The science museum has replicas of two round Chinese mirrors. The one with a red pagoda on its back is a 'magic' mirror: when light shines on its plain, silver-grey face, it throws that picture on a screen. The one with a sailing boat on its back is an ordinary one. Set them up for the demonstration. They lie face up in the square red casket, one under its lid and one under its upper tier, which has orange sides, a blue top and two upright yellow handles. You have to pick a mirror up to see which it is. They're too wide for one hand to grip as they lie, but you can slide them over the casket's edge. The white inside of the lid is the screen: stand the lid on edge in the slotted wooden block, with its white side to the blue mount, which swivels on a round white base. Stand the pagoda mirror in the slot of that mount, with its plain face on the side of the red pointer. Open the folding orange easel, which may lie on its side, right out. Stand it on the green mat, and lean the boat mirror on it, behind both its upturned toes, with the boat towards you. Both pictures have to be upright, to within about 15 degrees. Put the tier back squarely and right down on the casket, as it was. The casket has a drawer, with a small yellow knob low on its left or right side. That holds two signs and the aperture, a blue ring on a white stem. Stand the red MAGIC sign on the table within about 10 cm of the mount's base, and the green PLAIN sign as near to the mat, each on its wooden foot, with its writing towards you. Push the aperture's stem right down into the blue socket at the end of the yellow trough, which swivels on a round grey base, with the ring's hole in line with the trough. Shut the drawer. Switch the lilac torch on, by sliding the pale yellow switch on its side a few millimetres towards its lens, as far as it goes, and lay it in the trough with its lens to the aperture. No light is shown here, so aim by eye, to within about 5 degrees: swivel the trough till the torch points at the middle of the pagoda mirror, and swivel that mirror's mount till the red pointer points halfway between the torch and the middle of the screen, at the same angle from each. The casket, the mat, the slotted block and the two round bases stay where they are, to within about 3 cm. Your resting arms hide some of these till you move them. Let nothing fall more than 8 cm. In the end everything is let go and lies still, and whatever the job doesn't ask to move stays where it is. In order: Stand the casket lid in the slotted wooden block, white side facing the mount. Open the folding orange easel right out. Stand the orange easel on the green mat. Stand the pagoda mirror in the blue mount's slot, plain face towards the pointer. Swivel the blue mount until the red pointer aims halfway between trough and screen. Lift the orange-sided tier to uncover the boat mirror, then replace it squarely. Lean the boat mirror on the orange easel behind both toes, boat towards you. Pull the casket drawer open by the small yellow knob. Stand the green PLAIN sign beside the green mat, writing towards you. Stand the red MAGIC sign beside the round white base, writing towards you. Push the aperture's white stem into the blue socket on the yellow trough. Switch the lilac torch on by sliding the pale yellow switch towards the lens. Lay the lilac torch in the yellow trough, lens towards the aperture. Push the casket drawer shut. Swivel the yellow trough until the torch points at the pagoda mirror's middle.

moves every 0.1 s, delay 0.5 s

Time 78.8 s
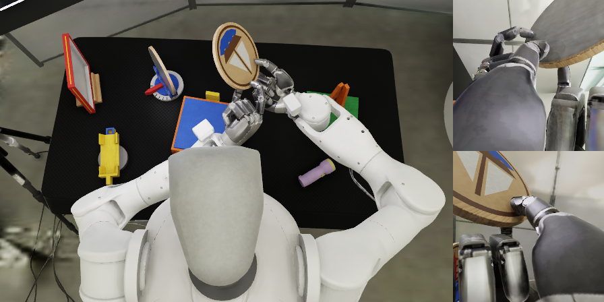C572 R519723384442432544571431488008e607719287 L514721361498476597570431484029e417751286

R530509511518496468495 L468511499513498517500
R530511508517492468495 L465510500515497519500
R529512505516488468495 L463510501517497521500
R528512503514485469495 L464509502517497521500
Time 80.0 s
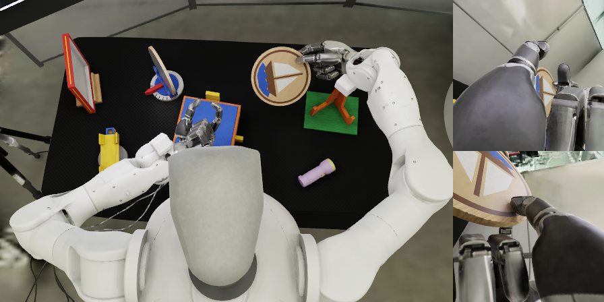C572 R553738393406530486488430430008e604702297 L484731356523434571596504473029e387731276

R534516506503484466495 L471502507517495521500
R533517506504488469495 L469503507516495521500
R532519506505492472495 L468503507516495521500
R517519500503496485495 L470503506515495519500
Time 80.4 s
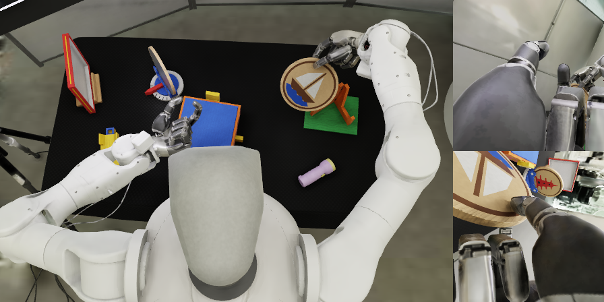C572 R568746394439571465482444419007e594695306 L472732358542428555590540485029e381721273

R502517495e507497496 L472502505514495517500
R500510496e503496498 L477502504511496514500
L481502504509497511500
L489501502505498506500
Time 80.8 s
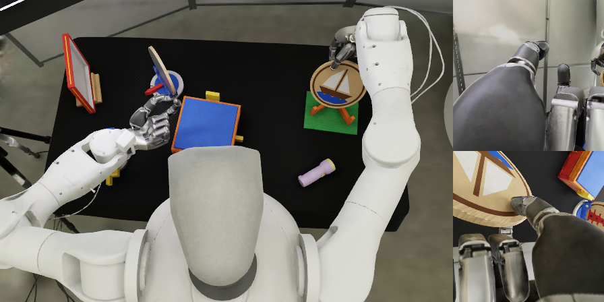C572 R583754397487592463474461412007e587691311 L459734361562433541572569504029e377712269

L497500501
hold
hold
R498505496502502499495
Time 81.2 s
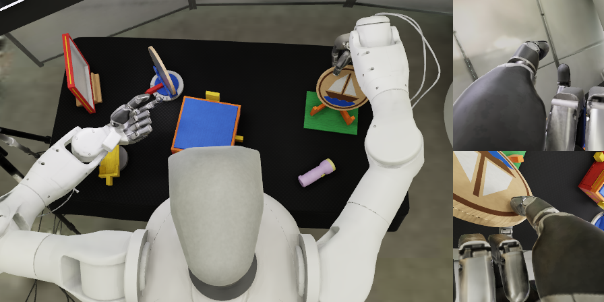C572 R583759395490592463474462411007e588691310 L449735362574442534555581520029e375707267

R496511493504503498495
R499512493503502499495
R499512495
R499512496
R499510497
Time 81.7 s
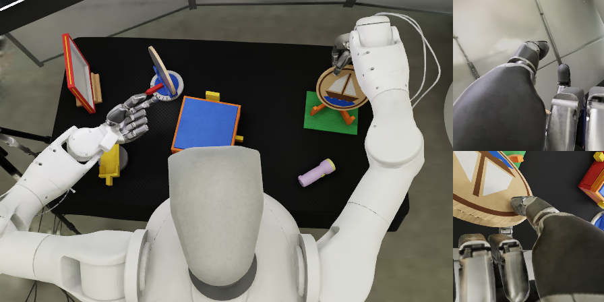C572 R583760395490593465473463411007e590691309 L448735362574442534554582521029e375706266

R500508498
R500507498
R500504499
hold
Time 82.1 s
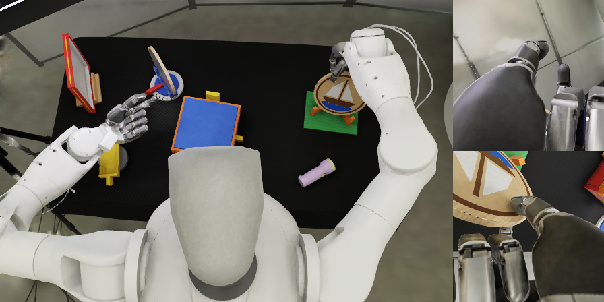C572 R582765392490594468471466410007e594691306 L448735362574442534554582522029e375706266

hold
hold
R500500499500500500514
R500500499500500500506
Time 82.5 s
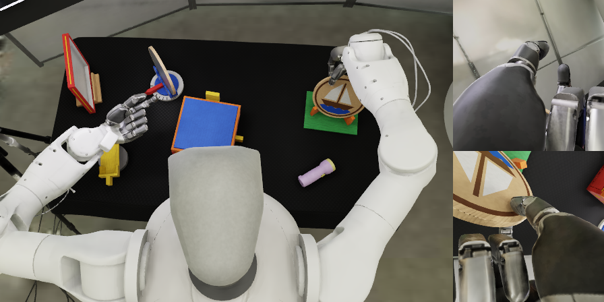C572 R582767392490594468471466410007e595692305 L448735362574442534554582522029e375706266

R501499499500500500510
R503498499500500500509
R503498499500500500515
R503498499500500500512
R497491504500500500505
R490485509
